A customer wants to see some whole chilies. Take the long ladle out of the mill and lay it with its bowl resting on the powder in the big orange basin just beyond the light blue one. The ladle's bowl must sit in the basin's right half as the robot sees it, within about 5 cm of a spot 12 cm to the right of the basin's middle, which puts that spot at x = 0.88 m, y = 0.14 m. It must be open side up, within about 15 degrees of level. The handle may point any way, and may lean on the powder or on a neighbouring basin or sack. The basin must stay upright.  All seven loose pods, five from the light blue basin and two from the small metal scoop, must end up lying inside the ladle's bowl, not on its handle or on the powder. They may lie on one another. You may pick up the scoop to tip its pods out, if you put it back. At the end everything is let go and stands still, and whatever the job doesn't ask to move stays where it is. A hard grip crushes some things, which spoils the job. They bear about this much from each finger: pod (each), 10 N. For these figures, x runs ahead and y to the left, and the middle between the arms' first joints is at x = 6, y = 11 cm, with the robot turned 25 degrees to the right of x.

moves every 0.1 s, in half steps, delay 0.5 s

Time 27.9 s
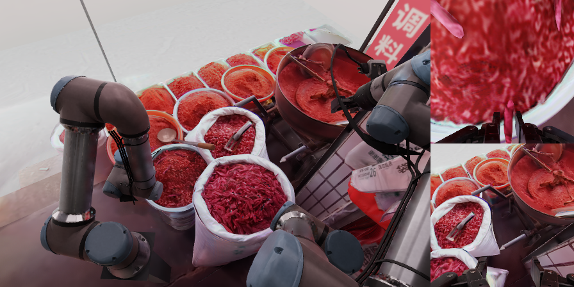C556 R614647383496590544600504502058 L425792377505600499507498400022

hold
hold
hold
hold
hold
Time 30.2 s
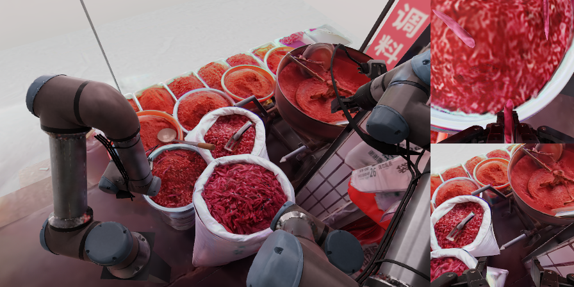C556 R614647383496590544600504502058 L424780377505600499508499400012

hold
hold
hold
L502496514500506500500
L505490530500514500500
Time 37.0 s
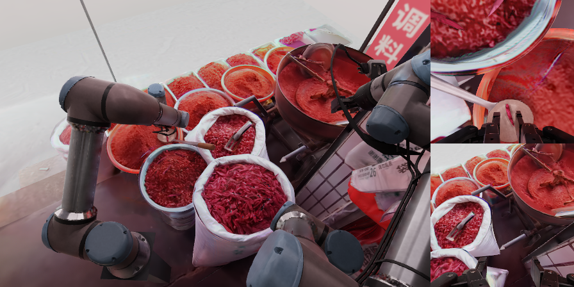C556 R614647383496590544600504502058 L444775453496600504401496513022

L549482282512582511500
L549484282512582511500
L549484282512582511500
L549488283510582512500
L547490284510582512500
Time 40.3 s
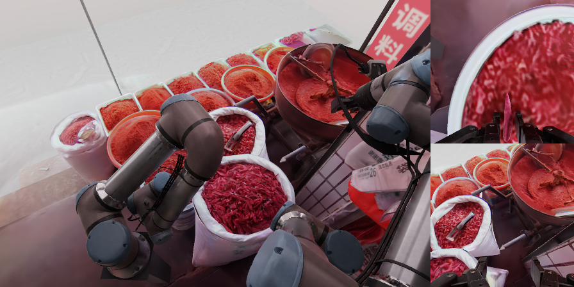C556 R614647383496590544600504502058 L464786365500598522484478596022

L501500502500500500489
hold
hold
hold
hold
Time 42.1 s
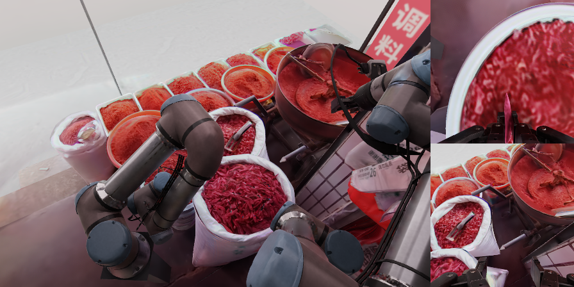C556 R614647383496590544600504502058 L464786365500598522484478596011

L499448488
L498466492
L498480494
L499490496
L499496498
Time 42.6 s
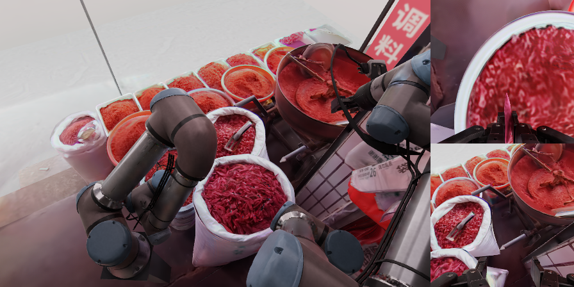C556 R614647383496590544600504502058 L464778363500598522484478596011

hold
hold
hold
hold
L496490514500506500500
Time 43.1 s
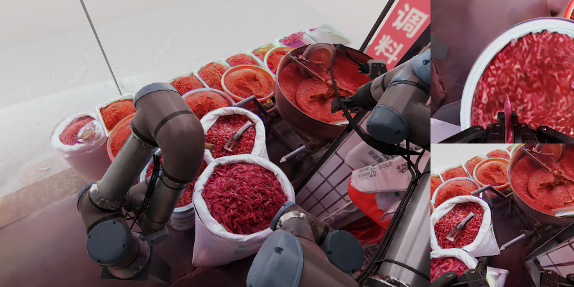C556 R614647383496590544600504502058 L464773362500598522484478596011

L491480528498512501500
L483468563497526503500
L478460596495540504500
L467470637493554506500
L458482671493566506500
L450494694492572507500
L444504708492578507500
L442510715492580509500
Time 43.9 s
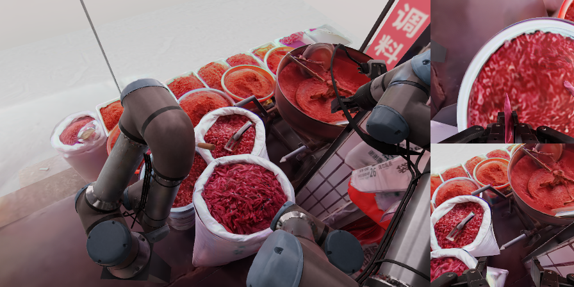C556 R614647383496590544600504502058 L463771365500598521489479597011

L439514718492580509500
L439516720492580509500
L439518720492580509500
L439524718490580509500
L439528718490582509500
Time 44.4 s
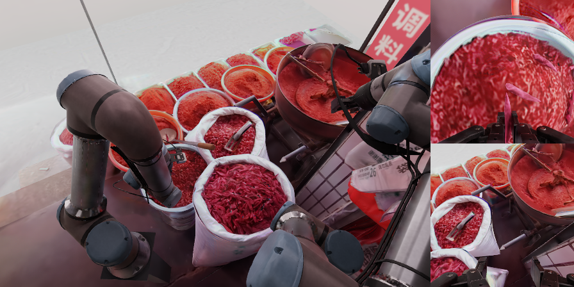C556 R614647383496590544600504502058 L457770393503599516526484595011

L439544714490582507500
L441556711490582507500
L443576704490582507500
L445592697490582509500
L448612684492578509500
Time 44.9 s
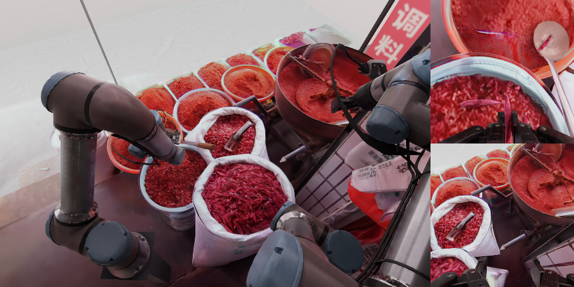C556 R614647383496590544600504502058 L448773426504599510564490576011

L450628671492574507500
L461650630493556506500
L471666592495540504500
L481668556497524503500
L488664529498512501500
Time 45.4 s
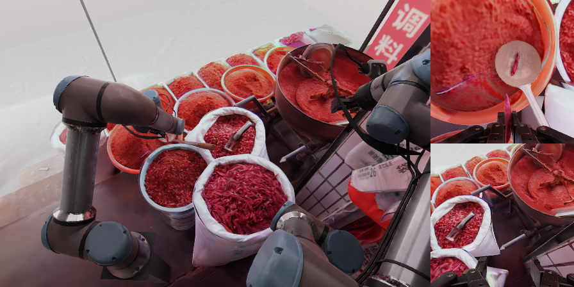C556 R614647383496590544600504502058 L440783457502600503590497543011

L492636515500506500500
L496610507
L497574503
L496546501
L496526501
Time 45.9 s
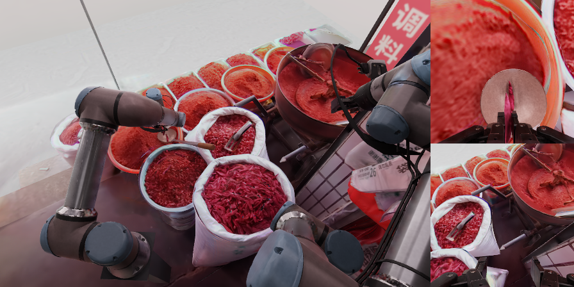C556 R614647383496590544600504502058 L436806473500600500598500520011

L496514501
L498506501
hold
hold
L500496500
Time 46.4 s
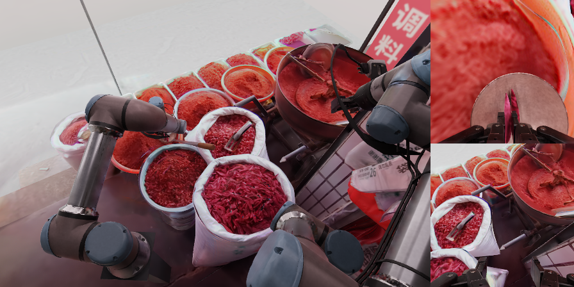C556 R614647383496590544600504502058 L436818474500600500598500519011

L500496500
L500496500
L500496500
L500496500
hold
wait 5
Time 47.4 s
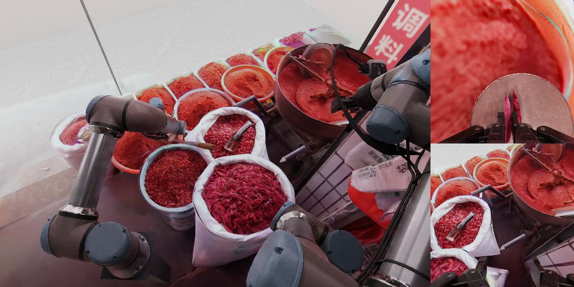C556 R614647383496590544600504502058 L435819474500600500598500519011

L500502500500500500510
L500502500500500500510
L500502500500500500510
L500500500500500500510
hold
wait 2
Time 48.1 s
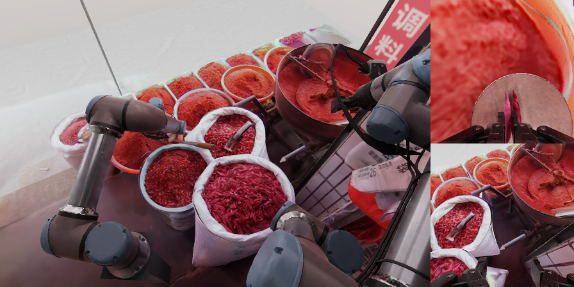C556 R614647383496590544600504502058 L435819474500600500598500519011

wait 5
L500482500
L500464500
L500422500
L500384500
L503344489500490500500
L505314476498480499500
L510310443497450497500
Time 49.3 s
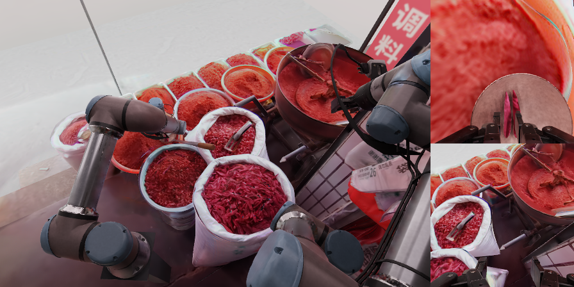C556 R614647383496590544600504502058 L435819474500600500598500519021

L518316413494422495500
L523342387494398493500
L526368369491384492500
L529392356491376490500
L529410350491372490500
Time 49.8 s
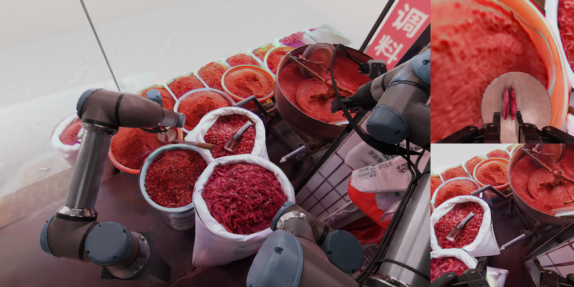C556 R614647383496590544600504502058 L435798472500600500597500524021

L532426345491368490500
L531438341491368490500
L531448337491366490500
L533458334491366490500
L532464332491366490500
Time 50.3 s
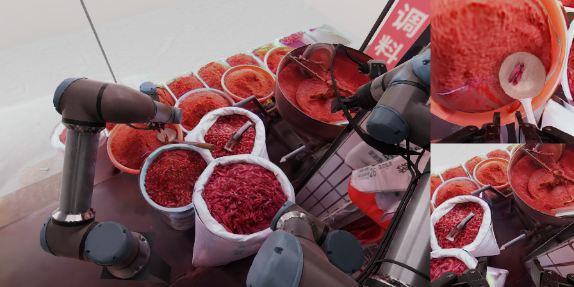C556 R614647383496590544600504502058 L439777454505600497569498572021

L534468332491368490500
L532470330491368490500
L532470330491368490500
L529474344491378490500
L526476355493388492500
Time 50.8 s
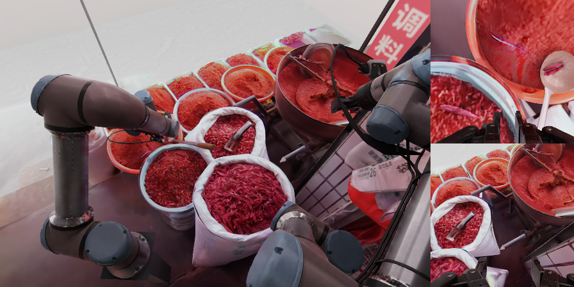C556 R614647383496590544600504502058 L443769430511599499506501600021

L522480383494410493500
L517484410496430495500
L512488440497454497500
L506492465498472499500
L503496480499484498500
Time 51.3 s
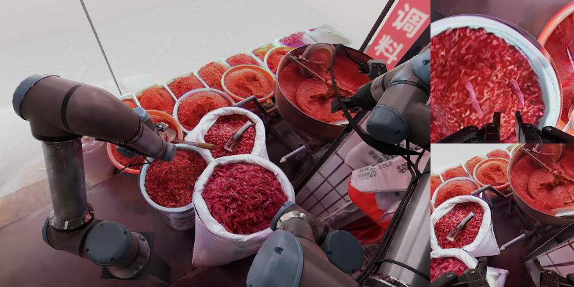C556 R614647383496590544600504502058 L448764406515599504442506581021

L502498491500492500500
L501498496
hold
hold
hold
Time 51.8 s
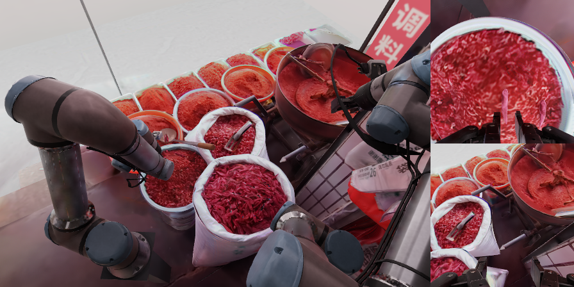C556 R614647383496590544600504502058 L450763395516599506421509561021

hold
hold
hold
L502518499
L502534501499502498500
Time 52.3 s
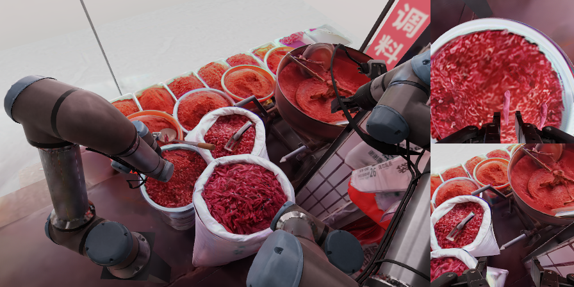C556 R614647383496590544600504502058 L450762394516599507420509559021

L504564501499502496500
L507590502498502494500
L507592504
L509588504
L507568502
L506550500
L504532501
L502518501
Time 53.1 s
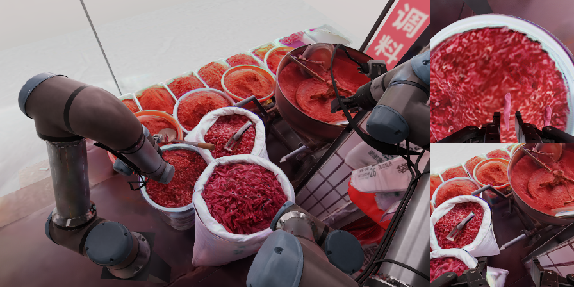C556 R614647383496590544600504502058 L451770394517598506421510560021

L502510499
L502506499
hold
hold
L500502500498500501490
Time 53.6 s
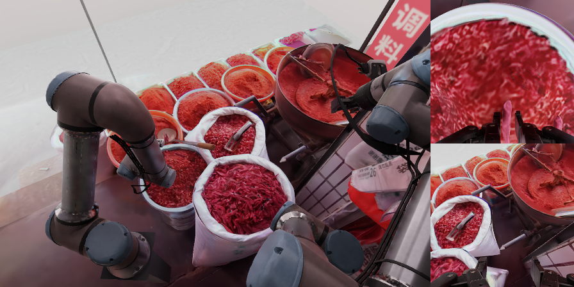C556 R614647383496590544600504502058 L452778395518598506421511560021

L500500500498500501490
L500500500500500500490
hold
hold
hold
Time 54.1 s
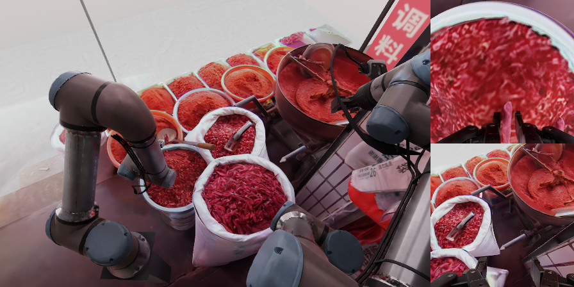C556 R614647383496590544600504502058 L452779395518598506421511560021

hold
hold
hold
hold
hold
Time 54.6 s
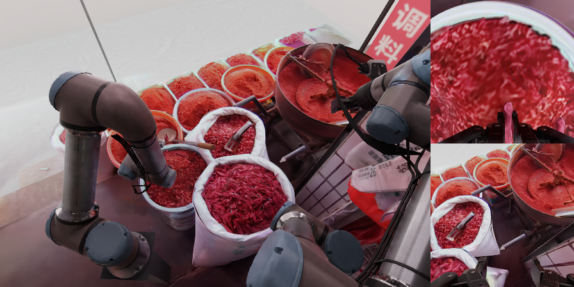C556 R614647383496590544600504502058 L452779395518598506421511560011

hold
L500498500
L500496500
L496480499
L493466498
L489446497
L486434496
L484430496
L486430496
L489446497
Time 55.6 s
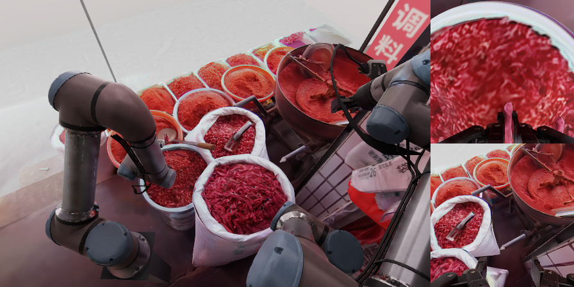C556 R614647383496590544600504502058 L452778395518598506421511560011

L493464498
L495480497
L498490499
L498496499
hold
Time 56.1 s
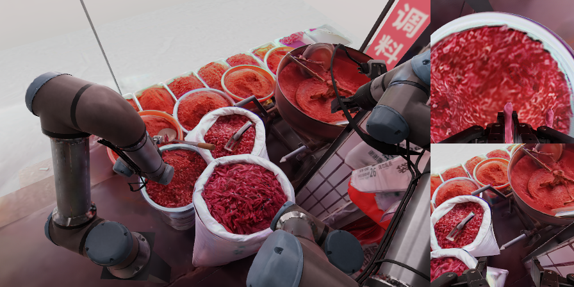C556 R614647383496590544600504502058 L450768394518598506421511560011

hold
hold
hold
hold
L499504519498496501500
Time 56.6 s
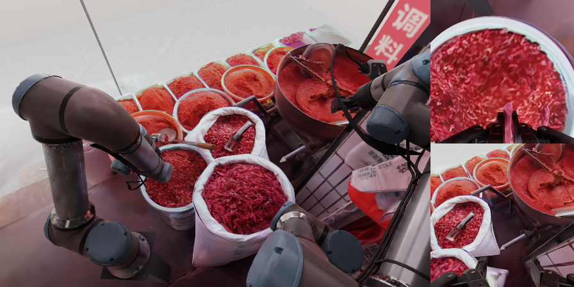C556 R614647383496590544600504502058 L449766394518598506421511560011

L498506536497490503500
L494514579495480504500
L491520613493468506500
L487528656494458508500
L484532686493448510500
L481538708491442511500
L481542720491438511500
L480554723489436512500
L480564723489436512500
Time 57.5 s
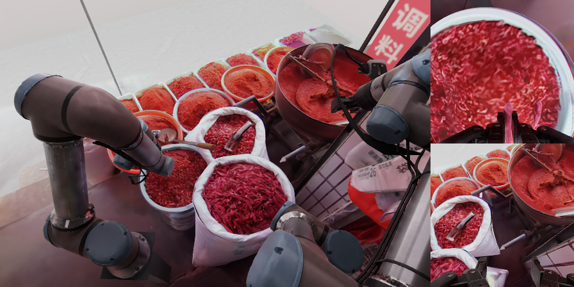C556 R614647383496590544600504502058 L449767404516599506416511552011

L480582716489436514500
L480596710489436514500
L481616699491438513500
L482630689491440511500
L486654646492452509500
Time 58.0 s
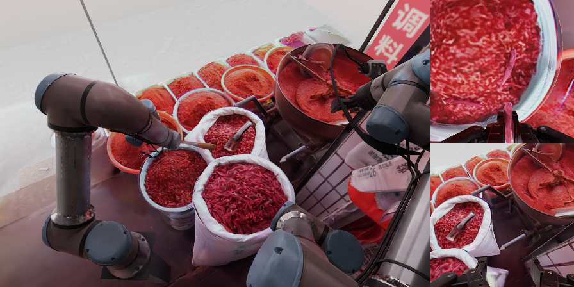C556 R614647383496590544600504502058 L446774436509599504403508523011

L489670605493464506500
L492674565497478505500
L496672535499488502500
L496644516499494502500
L498616507
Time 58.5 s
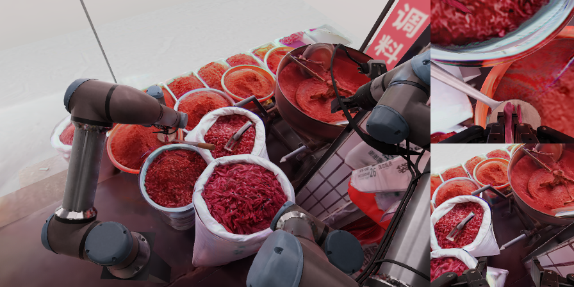C556 R614647383496590544600504502058 L444789466502600501400502491011

L499578502
L499548502
L501528502
L501514502
L501508502
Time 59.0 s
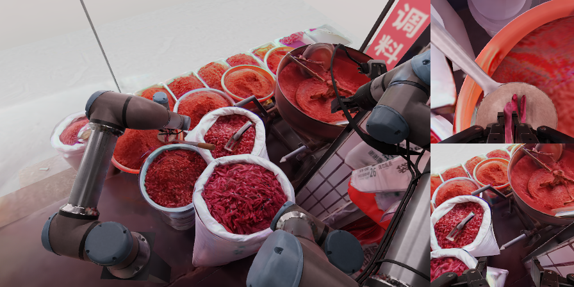C556 R614647383496590544600504502058 L443813474500600499402500482011

L501506502
hold
hold
hold
hold
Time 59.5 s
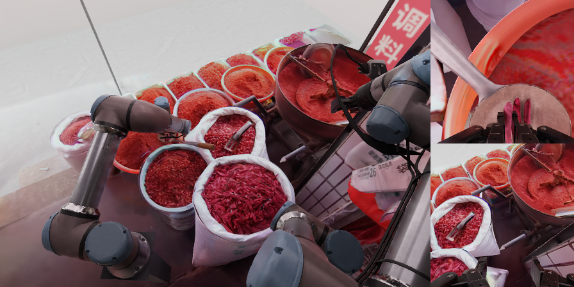C556 R614647383496590544600504502058 L443819474500600499402500482011

hold
hold
L500498500500500500510
L499498498500500500510
L499498498500500500510
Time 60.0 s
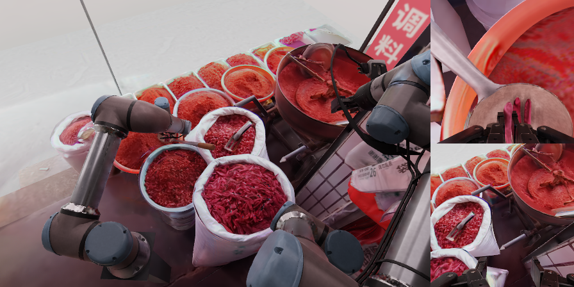C556 R614647383496590544600504502058 L443820474500600499402500482011

L499498498500500500510
hold
hold
hold
hold
hold
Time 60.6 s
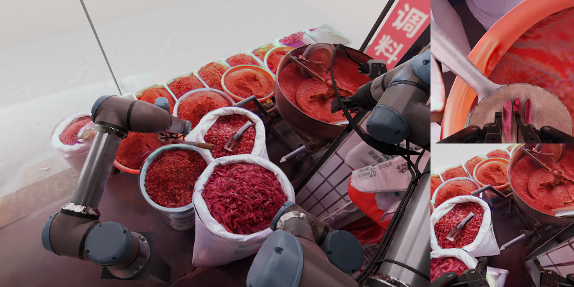C556 R614647383496590544600504502058 L443820474500600499402499482021

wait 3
L501482502
L501464502
L500422500
L499386498
L499346482498506499500
L499316467494512495500
L495322418488530489500
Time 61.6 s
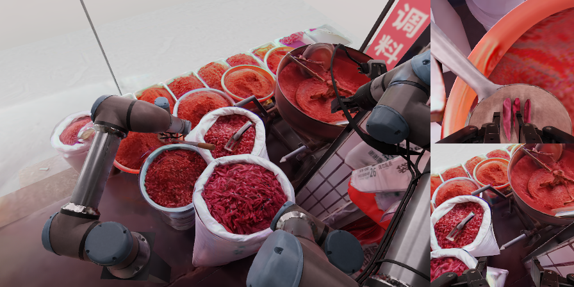C556 R614647383496590544600504502058 L443818474500600499402500482021

L493336377481546485500
L489366332475562478500
L488390303470572475500
L487408285467578472500
L487418277466582470500
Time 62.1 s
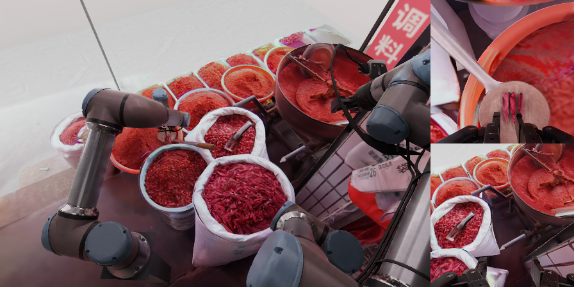C556 R614647383496590544600504502058 L443798472501600498401500485021

L488428289467578472500
L488436303469572474500
L489450341475558478500
L490460374480546483500
L492474417486530489500
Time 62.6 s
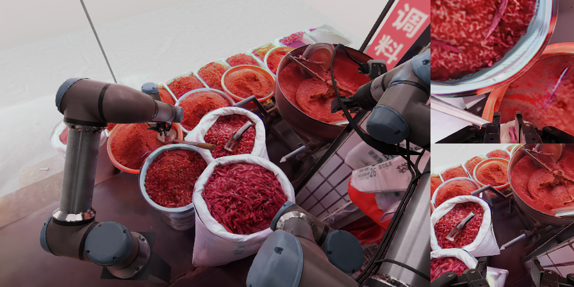C556 R614647383496590544600504502058 L441779446509598482403512519021

L496484449492518494500
L498492471495510497500
L500496485
L500498492
L501500496
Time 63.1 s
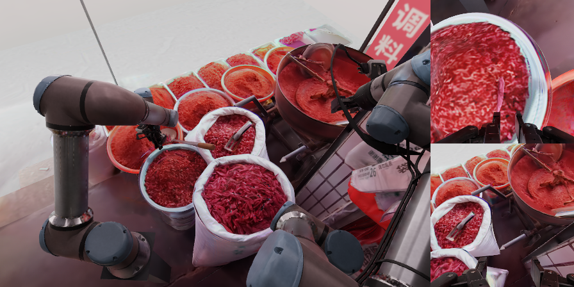C556 R614647383496590544600504502058 L440771421512593466416527546021

hold
hold
hold
hold
hold
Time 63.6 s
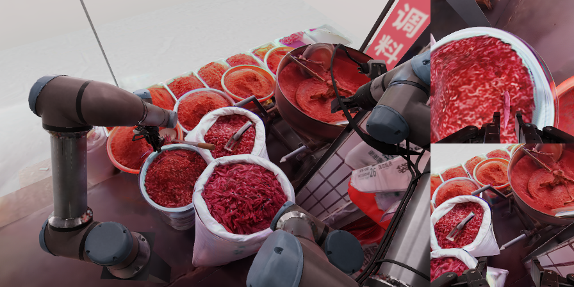C556 R614647383496590544600504502058 L440770418511592464418529549021

L499516496496496495500
L499532490493492490500
L500562479488488481500
L498584473482482474500
L504586472485486477500
L508582471489488482500
L508562477493492490500
L508546483496496495500
L505528488
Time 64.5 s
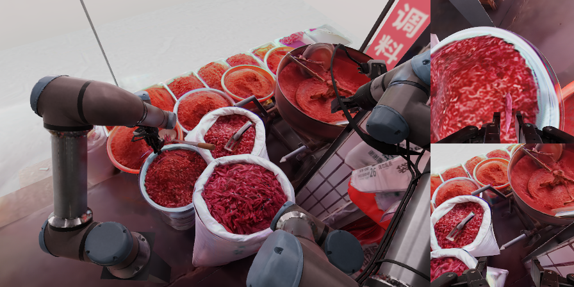C556 R614647383496590544600504502058 L440774415517590460418535545021

L502518493
L500500500
hold
L500498500
L498496501
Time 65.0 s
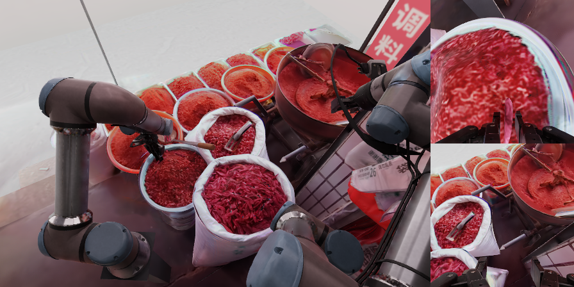C556 R614647383496590544600504502058 L441784412525587457419543540021

L498496501
hold
L499498502
L499498502
hold
hold
